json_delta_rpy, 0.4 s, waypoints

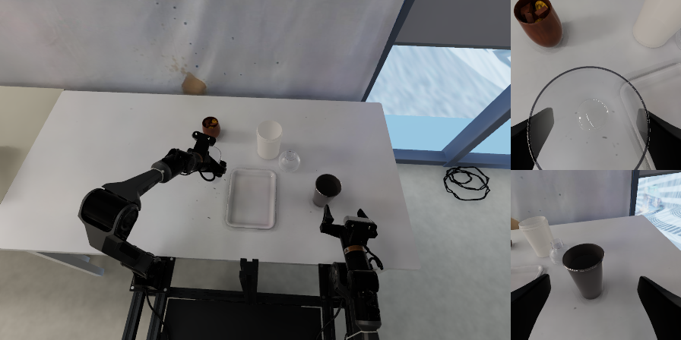R 177 -290 165, 96 3 -29, -1 -99 -15, 100. L 358 147 117, 50 -20 -84, -37 -93 0, 95. Camera -154 -34 964, 50 2 -87, 5 -100 0

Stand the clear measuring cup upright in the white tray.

{"left": {"position": {"x": 2.9, "y": 1.0, "z": 1.6}, "rotation": {"roll": -0.1, "pitch": -0.8, "yaw": 0.1}, "grip": 0.73}}
